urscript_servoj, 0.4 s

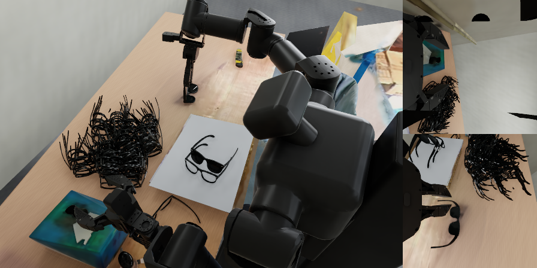R joints -88 -49 80 -56 -38 85 65, 521 -422 131, -1 29 -96, 24 -93 -29, 25. L joints 6 9 15 -157 12 70 -10, 483 245 260, 96 -11 -25, -12 -99 -2, 108. Camera 27 476 1008, 27 -58 -77, -90 -43 1
servoj([-1.5347, -0.8604, 1.4007, -0.9761, -0.6577, 1.4825, 1.1384]) # right
rq_move(196) # right
servoj([0.1008, 0.1531, 0.2543, -2.7380, 0.2129, 1.2265, -0.1702]) # left
rq_move(0) # left

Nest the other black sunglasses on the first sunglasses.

servoj([-1.5350, -0.8596, 1.3990, -0.9752, -0.6586, 1.4837, 1.1393]) # right
rq_move(255) # right
